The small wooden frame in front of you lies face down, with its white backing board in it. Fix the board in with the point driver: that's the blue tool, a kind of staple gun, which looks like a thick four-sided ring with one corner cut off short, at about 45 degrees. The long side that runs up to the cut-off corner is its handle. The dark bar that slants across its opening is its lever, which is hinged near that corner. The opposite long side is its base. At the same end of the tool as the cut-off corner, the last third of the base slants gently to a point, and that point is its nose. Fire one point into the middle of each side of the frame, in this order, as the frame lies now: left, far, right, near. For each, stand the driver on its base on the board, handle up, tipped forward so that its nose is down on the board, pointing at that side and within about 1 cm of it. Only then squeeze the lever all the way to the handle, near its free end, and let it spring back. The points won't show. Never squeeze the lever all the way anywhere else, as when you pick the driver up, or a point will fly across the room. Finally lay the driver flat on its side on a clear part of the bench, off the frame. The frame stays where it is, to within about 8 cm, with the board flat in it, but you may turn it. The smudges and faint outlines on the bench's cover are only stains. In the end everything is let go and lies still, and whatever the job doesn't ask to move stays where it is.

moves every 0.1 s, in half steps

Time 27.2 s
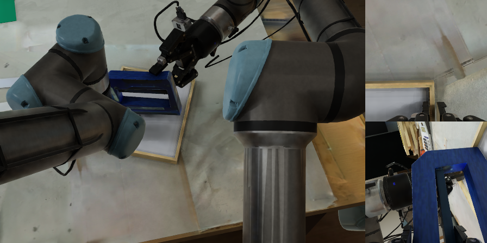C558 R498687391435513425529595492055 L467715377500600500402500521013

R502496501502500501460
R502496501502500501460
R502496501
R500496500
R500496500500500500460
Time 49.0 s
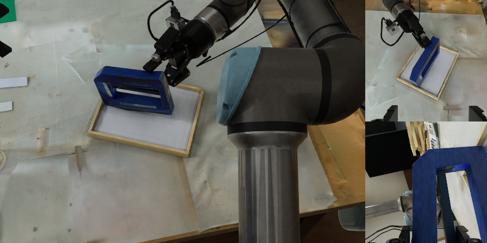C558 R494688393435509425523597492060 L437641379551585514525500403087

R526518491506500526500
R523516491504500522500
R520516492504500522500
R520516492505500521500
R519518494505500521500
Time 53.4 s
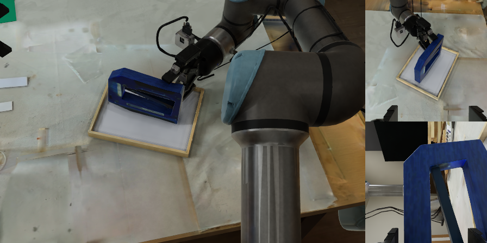C558 R501695388437498423499600498084 L437641379551585514525500403087

R513496499501500498488
R510494500500500500483
R509490501500500500486
R508488503500500500482
R508486503500500500485
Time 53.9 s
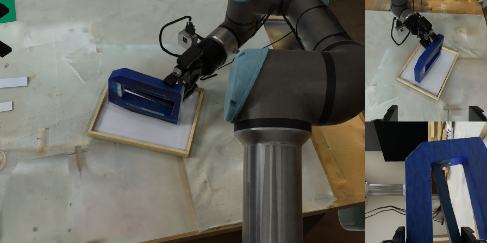C558 R503694388437498423500600498069 L437641379551585514525500403087

R505484503500500500488
R503486502500500500492
R487476505498500489494
R473468508496500478500
R459460511493500468500
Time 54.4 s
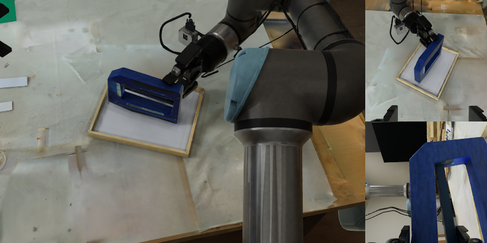C558 R503692388437499423502600497060 L437641379551585514525500403087

R448456513490500462500
R456464511491500467500
R464472510494500474500
R474480506495500482500
R482486505497500486500
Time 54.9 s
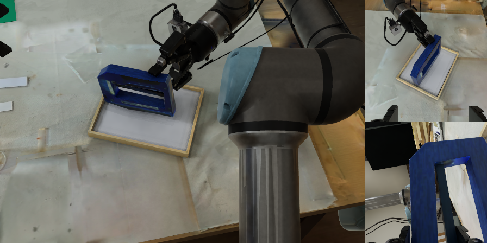C558 R497688390437506422518598493060 L437641379551585514525500403087

R486488503498500492500
R489490502498500492500
R489490502499500494500
R491490503499500494500
R491490503499500494500
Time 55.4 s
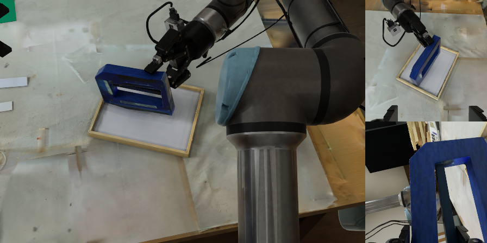C558 R495687390438508422523597491060 L437641379551585514525500403087

R491492503
R492492502499502494500
R492492502499502494500
R492492502499502494500
R490492500499500494500
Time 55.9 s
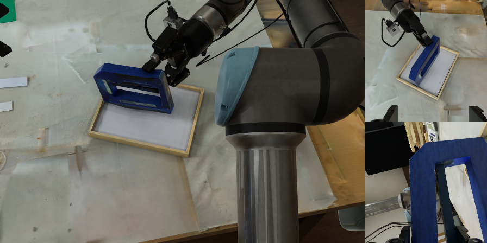C558 R494686391437509423526596490060 L437641379551585514525500403087

R492492502
R493494500
R494494501
R496496499
R498496499
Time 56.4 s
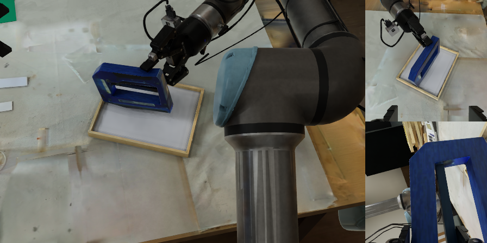C558 R493686391438510422527596490060 L437641379551585514525500403087

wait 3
R498500499499500497500
R497502501
R497504501498502496500
R497506501
R496506499497502498500
R497506501
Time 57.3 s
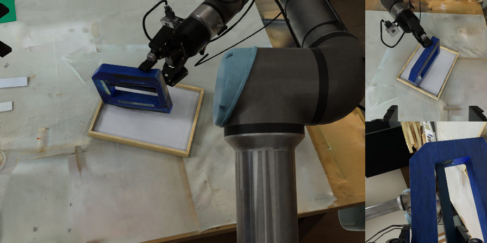C558 R493686391438510423529595489060 L437641379551585514525500403087

R497508501
R498508499497500498500
R500510500
R500512500
R500512500
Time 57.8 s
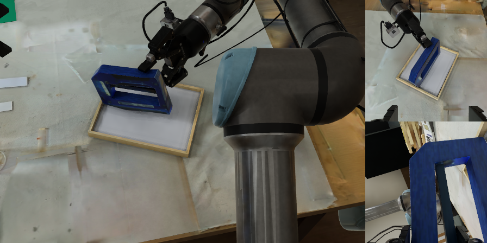C558 R492686391437510423530595488060 L437641379551585514525500403087

R500510500
R500508500
R502506501
R502506501
R502504501
R502504501
R502504501
hold
R500502500500500500460
R500498500500500500460
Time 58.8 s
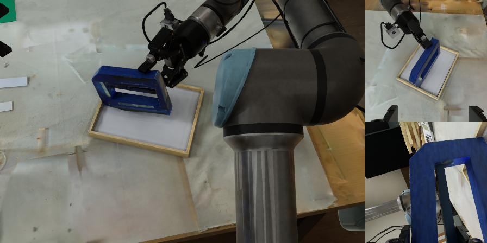C558 R492687391438509422530595488060 L437641379551585514525500403087

R500498500500500500460
R500496500
R500496500
R500494500
R500494500
R500494500
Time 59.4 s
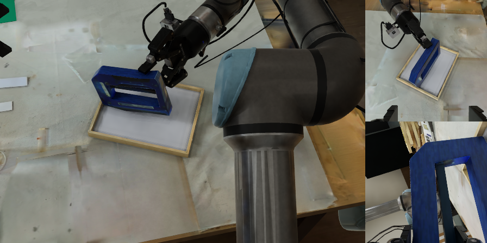C558 R492687391438509422530595487056 L437641379551585514525500403087

R502494501
R502492501
R502492501
R500494500
R500494500501500498460
R500494500501500498460
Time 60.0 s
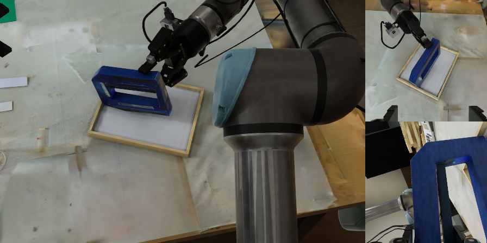C558 R492686391438509422530595487053 L437641379551585514525500403087

R500496500501500498460
R500498500500500500460
R500500500500500500460
R500500500500500500460
hold
R501502498498500499490
R501506498498500496490
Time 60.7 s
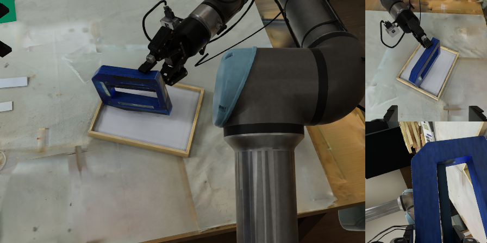C558 R492686391438510422530595488051 L437641379551585514525500403087

R501508498497500493490
R503508499497500491490
R503508499497500491490
R504508498495500487490
R506508499494500484490
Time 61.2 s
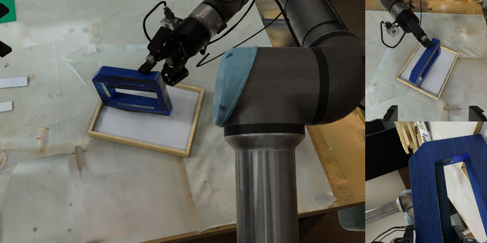C558 R493686391438511422535593486051 L437641379551585514525500403087

R506506499494500481490
R506506499494500484490
R506506499496500488490
R503506499497500493490
R503506499
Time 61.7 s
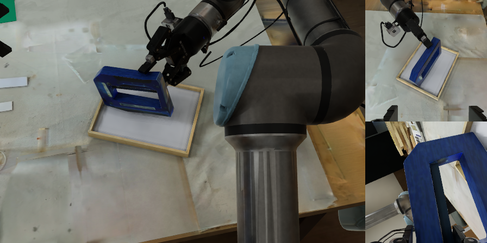C558 R493686391439514422541590484052 L437641379551585514525500403087

R503506499
R503506499
R503506499
R503506499
R501506498 L509508504499504502460
R500506500501500503490 L520514506499508504460
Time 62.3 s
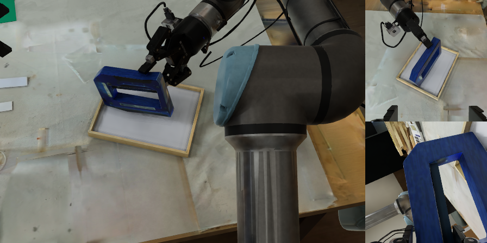C558 R493686391439514422541590484052 L437641379551585514525500403087

R500506500502500504490 L529520510501510506460
R497506501503500507490 L535522512500514507490
R497504501504500508490 L537524513502514508460
R494504501503500509490 L539524514502516508460
R494502501503500509490 L539524514502516508460
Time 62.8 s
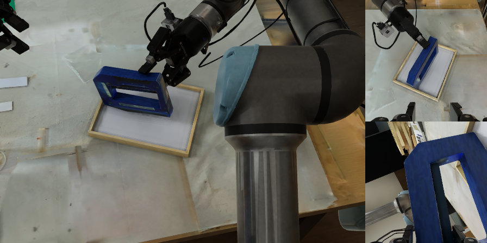C558 R493686390439513422538591485052 L442645381549587510519501402041

R496502499503500507490 L534520514502514508460
R494502501503500507490 L534520514500512507465
R494502501503500507490 L534522514500512507480
R494502501503500507490 L537524513500514507491
R494502501503500507490 L539524514502514508493
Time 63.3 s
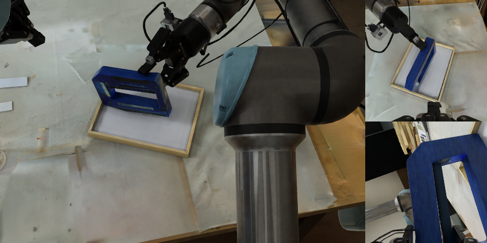C558 R492687390438512422535593487052 L448648383546589507512502401000

R494502501503500507490 L539526514500516510500
R497500501501500506490 L540526516500516510500
R497500501501500506490 L540526516500516510500
L535522512500514507500
L535522512500512507500
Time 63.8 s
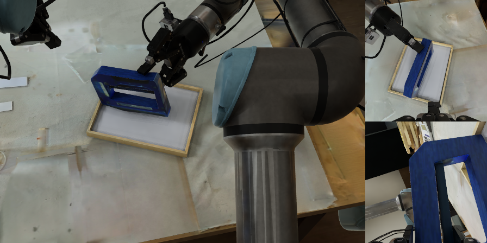C558 R492687391438511423531594488052 L453652385542591504504502400000

L535522512502512508500
L537522513502514508500
L537524513502514508500
L539524514502516508500
L539524514500516510500
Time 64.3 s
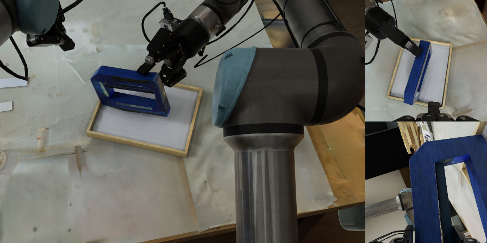C558 R492687391438510423531594488052 L459655386539592501496503400000

L539526514500516510500
L534522514500514507500
L534522514500514507500
L534522514500514507500
L537524513502514508500
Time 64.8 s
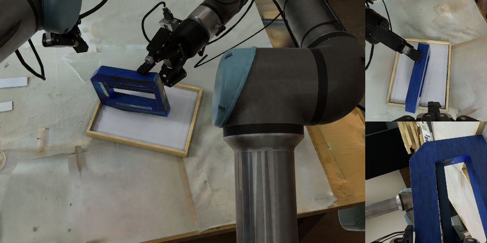C558 R492687391438510423531594488052 L464659388535594498489502401000

L539524514502514508500
L539524514502514508500
L539524514500514510500
L539526514500516510500
L535522512500514507500
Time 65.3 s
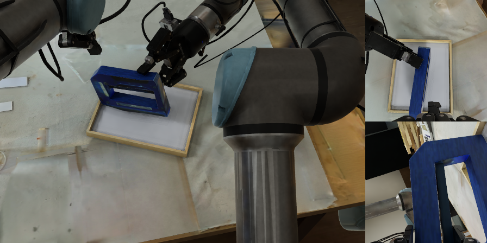C558 R492687391438510423531594488052 L470662390530595496481502402000

L535522512500514507500
L535522512500514507500
L537524513502514508500
L539524514502514508500
L539526514500514510500
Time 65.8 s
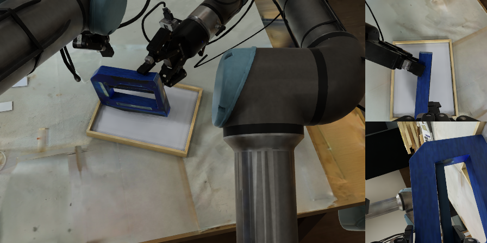C558 R492687391438510423531594488052 L475666392526596495475502403000

L539524514500514510500
L537524513499514509500
L534522514500514507500
L528524509501510506500
L520524506501506503500
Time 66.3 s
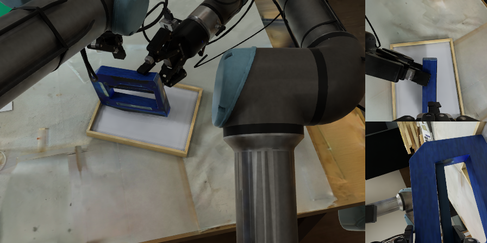C558 R492687391438510423531594488052 L480670394521597493468500405000

L513526502
L511526502
L507526500
L506524499
L506522499
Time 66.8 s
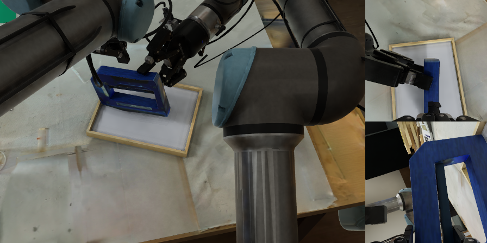C558 R492687391438510423531594488052 L482673394521597493467500406000

L504520498
L504518498
L504516498
L503514499
L503514499
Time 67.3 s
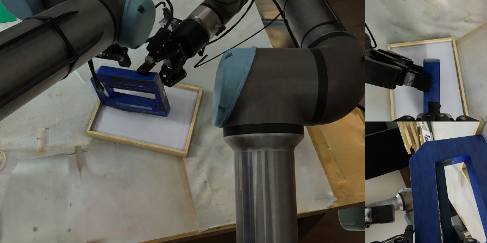C558 R492687391438510423531594488052 L482675394521597493467500406000

L503512499
L503512499
L503512499
L503510499
L503510499
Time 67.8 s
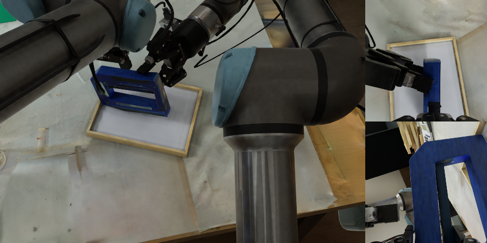C558 R492687391438510423531594488052 L483677394521597493467500406000

L503510499
L503510499
L503510499
L503510499
L503510499
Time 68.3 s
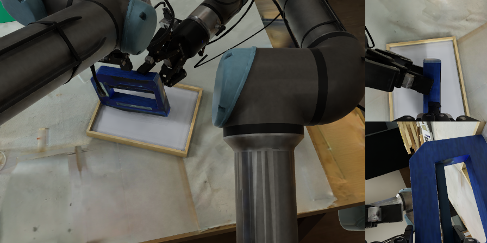C558 R492687391438510423531594488052 L483678394521597493467500406000

L503510499
L502508501
L500506500
L500504500
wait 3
L502504501
L502506501
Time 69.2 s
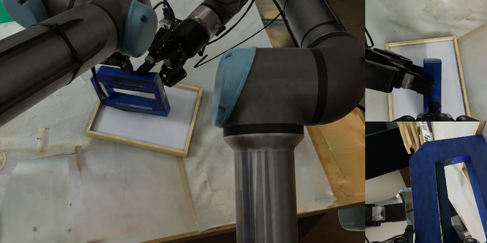C558 R492687391438510423531594488052 L483679394521597493467500406000

L503508499
L503508499
L501508498
L501506498
L501506498
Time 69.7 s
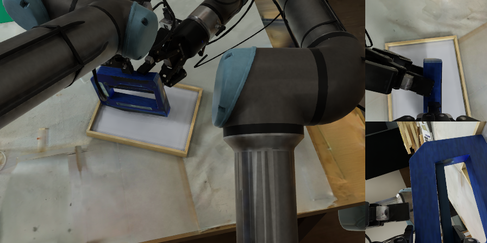C558 R492687391438510423531594488052 L483681394521598493467500406000

L501506498
L503506499
L502506501
R500500500 L502506501
R500498500 L503508499
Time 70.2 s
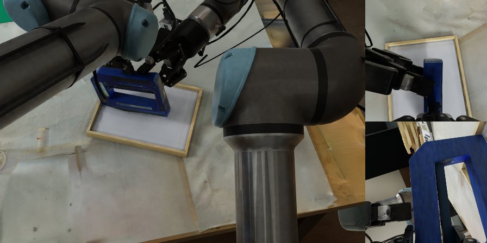C558 R492687391438511423531594488052 L484681394521597493467501406000

L501508498
R498496499 L501510498
R497494501 L501512498
R497494501 L499510497
R497494501 L499510497
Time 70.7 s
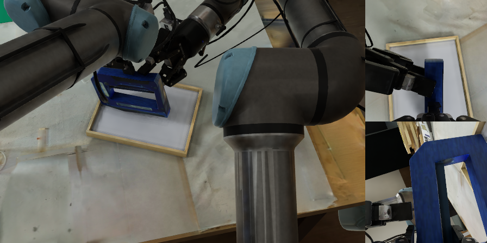C558 R492687391438511422531594488048 L484681394521597494467501406000

R496494499502500501460 L499510497
R496496499502500501460 L499508497
R496496499502500501460 L499508497
R496496499502500501460 L499508497
R496496499 L498508496
R496496499 L498508496
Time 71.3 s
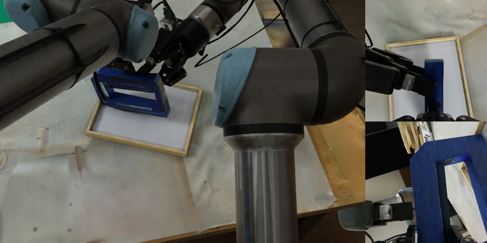C558 R492687391438511422531594488047 L484682394522597494467501406000

R496498499502500501515 L497496498
R497500498501500503515 L494484498
R497500498501500503515 L492482497
R497502498501500503531 L493470500
R497504498501500503531 L494458501
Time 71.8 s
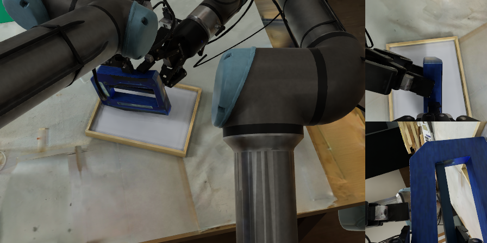C558 R491687391438511422530595489061 L483680394521598493467500406000

R499506497501500503518 L496456499
R499508497501500503515 L497448501
R499510497501500503509 L496446502
R499510497 L497456501
R498510499501504503500 L507460505496498502500
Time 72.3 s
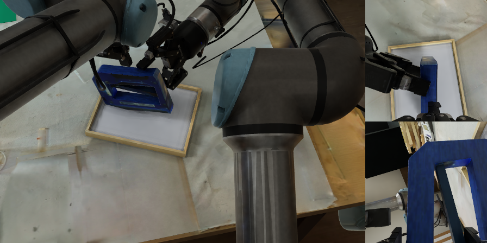C558 R491687390438510423529595489078 L483674394521598493467500406000

R498510499501510503500 L515462506489496505500
R498510499503514502500 L525464510485494507500
R499506502503514502500 L528468509483492508500
R501504503503510502490 L531468512482492509500
R501502503502508501490 L531468512480490508500
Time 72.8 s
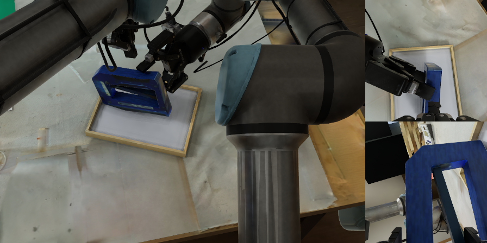C558 R491689390433510426528595488078 L486669395518597486470492405000

R502498501502504501490 L531470512480490508500
L529470510482490509500
R502496501502502501494 L524476507485494507500
R502496501500500500490 L523478506485494507500
R502496501500500500490 L521480505487494505500
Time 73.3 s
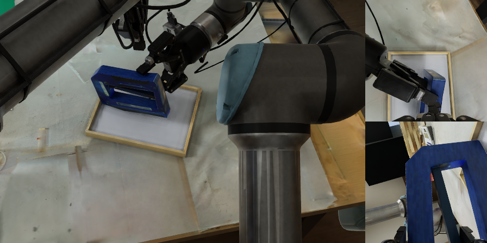C558 R491689390432510427527595488068 L490665397515597479474483405000

R502494501500500500490 L520480506487494505500
R501494503 L520480506487494505500
R501494503500500500493 L518482505489494505500
L518482505489496505500
L515484506491496503500
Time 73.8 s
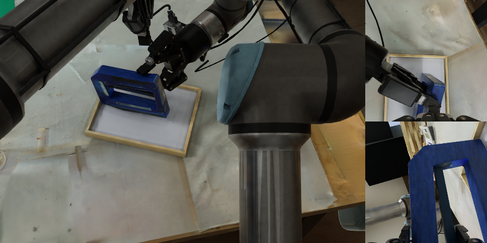C558 R491688391432510427527595488059 L493663398512595473478476406000

R500498500 L514486505492496504500
R501496503 L509490504493498503500
R501494503 L506492502
R501494503 L504494501
R500494500 L503496499
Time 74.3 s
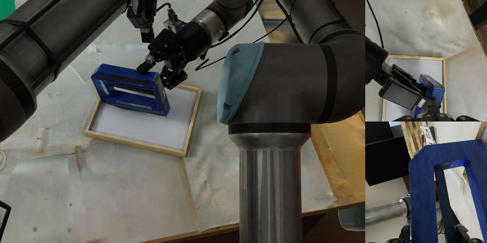C558 R491687391432510427527595488060 L494661398511595470479473406000

R500494500
R500492500
R500492500
R500490500
R500490500
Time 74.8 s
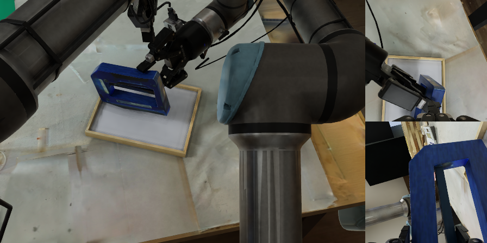C558 R491686391432510427527595487060 L494661398511595469479472406000

R500490500
R500490500
R500492500
R500492500
R500492500
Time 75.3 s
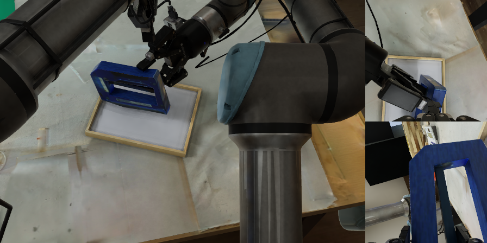C558 R491685391432510427527595487060 L494661398511595469479472406000

R500492500
R500492500
R500492500
R500494500
hold
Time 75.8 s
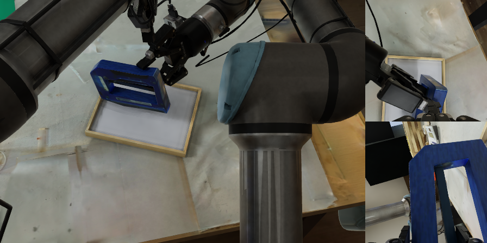C558 R491684391432510427527595487060 L494661398511595469479472406000

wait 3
R497498501500502500500
R488494499501508503500
R474488502499518504500
R461482504498530506500
R447474510496542509500
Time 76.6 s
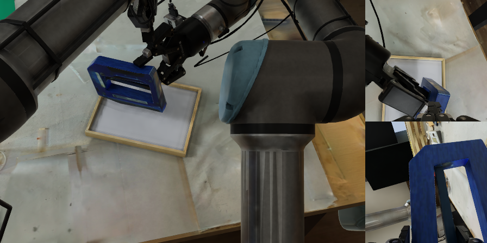C558 R488682391427509432525596486060 L494661398511595470479472406000

R438468513493554510500
R433464517493564510500
R435464521493574510500
R441468523493580510500
R500500500500500500500
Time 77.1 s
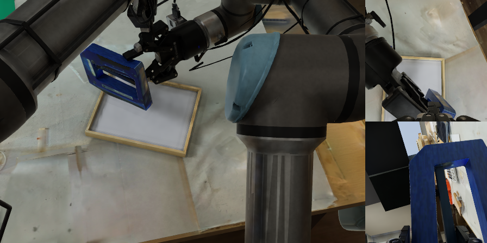C558 R482679393415504447518596479060 L494661398511595469479472406000

hold
R511506498501488498500
R511508498501488498500 L501504503
R506510499501492498500 L501504503
R503510499 L501504503
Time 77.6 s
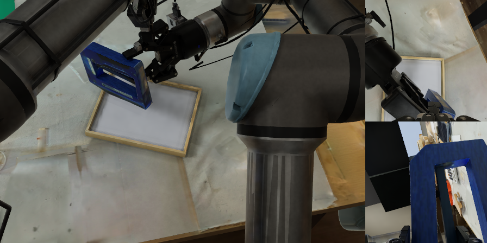C558 R483679393416505446518596480060 L494661398511595469479472406000

R500510500 L501504503
R500508500 L501504503
R500508500
R500506500
R498504499
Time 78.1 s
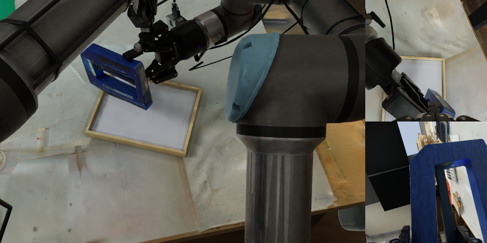C558 R483679393417505445519596481060 L494661398511595470479472406000

hold
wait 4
L498472499
L496446499
L497422498
L497406498
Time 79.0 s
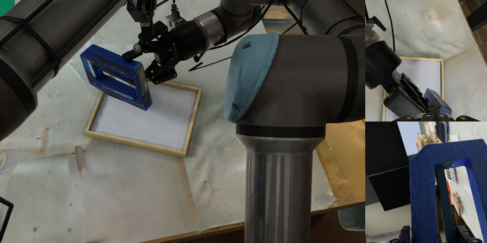C558 R483680393417505445519596480060 L494656398511595469479472406000

L498424499
L498446499
L498470499
L498486499
L498494499
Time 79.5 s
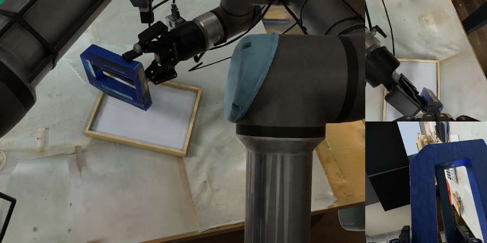C558 R483680393417505445519596480060 L494648398511595470479472406000

hold
hold
hold
R499498502499502502500
R493494503499510502500
R484490506498520503500
